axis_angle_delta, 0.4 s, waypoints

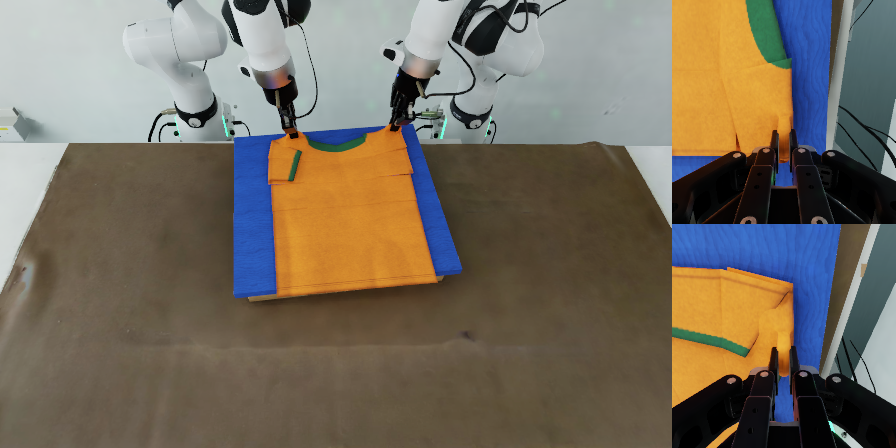R 228 -112 127, -2 16 -99, -99 -10 0, 11. L 207 142 131, 2 -17 -99, -99 -12 0, 12. Camera 1036 -40 884, -57 3 -82, 2 100 2

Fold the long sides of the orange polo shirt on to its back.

right position: 0.0 0.0 0.0; gripper: 2.8
left position: 0.1 0.0 0.0; rotation: 0.69 0.72 -0.10 0.7; gripper: 2.8
